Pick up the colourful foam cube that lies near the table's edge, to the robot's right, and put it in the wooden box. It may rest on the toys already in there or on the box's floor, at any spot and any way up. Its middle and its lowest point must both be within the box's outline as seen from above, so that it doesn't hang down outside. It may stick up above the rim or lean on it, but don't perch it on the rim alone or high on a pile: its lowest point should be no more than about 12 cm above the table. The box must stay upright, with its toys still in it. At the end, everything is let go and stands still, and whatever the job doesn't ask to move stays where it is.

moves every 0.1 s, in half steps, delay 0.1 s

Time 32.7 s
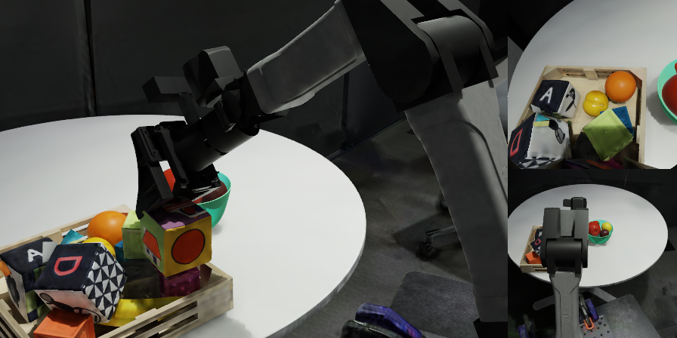C525 R462608452429562533557525578065

R499538502
R499534504
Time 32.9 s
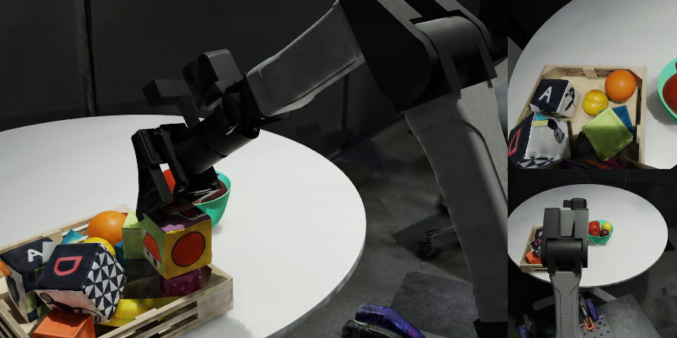C525 R462609452429562533557525578065

R499532502
R499530502
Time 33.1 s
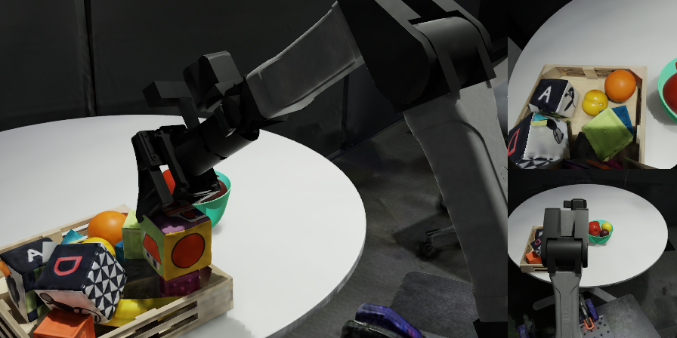C525 R462610452429562533557525578065

R499528502
R499528502
R502528501
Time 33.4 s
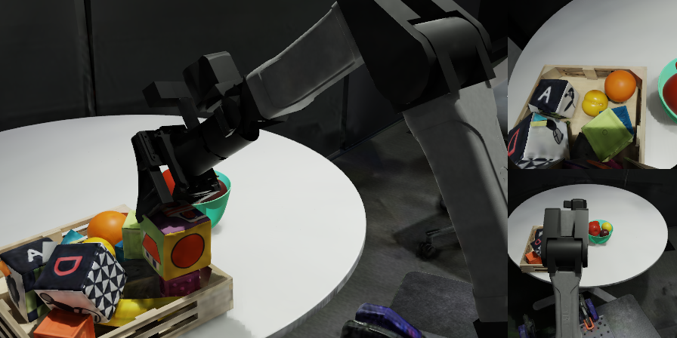C525 R462610452428562533557525578065

R502526501
R502516501
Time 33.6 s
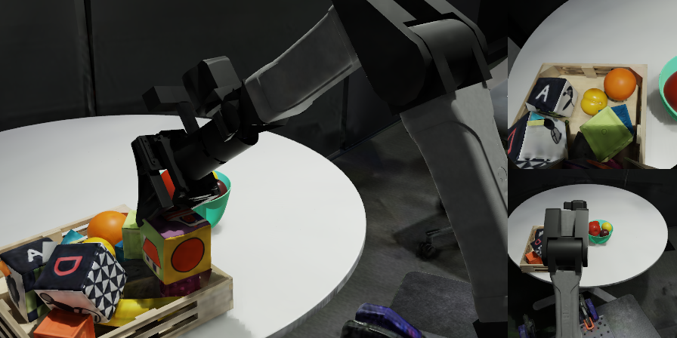C525 R462612452429562532558525578065

R499504502
hold
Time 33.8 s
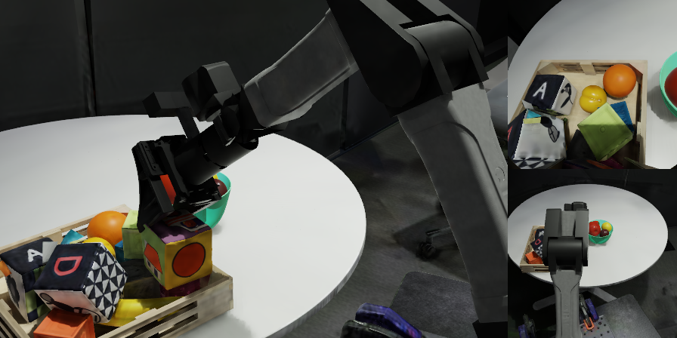C525 R462613452429563532558526577065

hold
R499500502503500499514
R500500500503500499510
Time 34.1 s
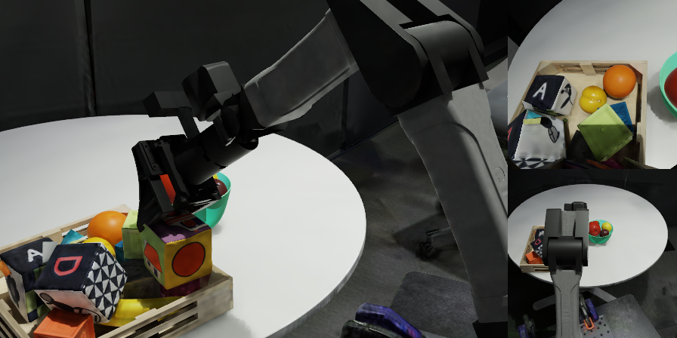C525 R462613452429563532558525577066

R500500500500500500507
hold
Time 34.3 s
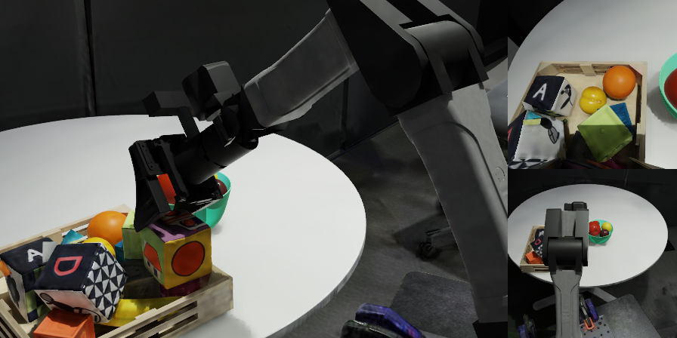C525 R462613452429562533558525578075

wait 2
R500486500
R497472501
R496444505
R493418508
